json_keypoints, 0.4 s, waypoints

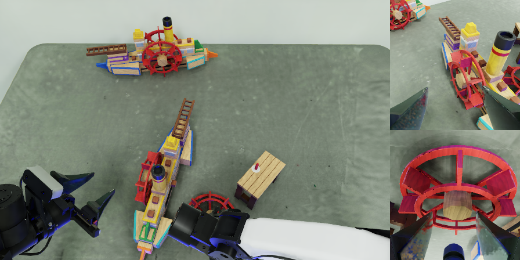R 212 -48 47, 51 -1 -86, -1 100 -2, 44. L 232 186 174, 71 -54 -44, -60 -80 1, 59. Camera -7 -8 715, 57 0 -82, 1 -100 0
{"right": {"points": [150.9, -47.1, 150.3, 212.3, -80.5, 47.5, 211.4, -16.2, 46.2]}, "left": {"points": [145.7, 251.0, 227.1, 207.9, 154.5, 174.3, 255.1, 217.5, 173.6]}}

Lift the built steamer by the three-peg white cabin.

{"right": {"points": [153.4, -46.7, 137.4, 214.1, -55.7, 33.8, 213.8, -35.7, 33.8]}, "left": {"points": [144.8, 250.0, 226.8, 207.2, 153.4, 174.0, 255.0, 217.8, 173.6]}}
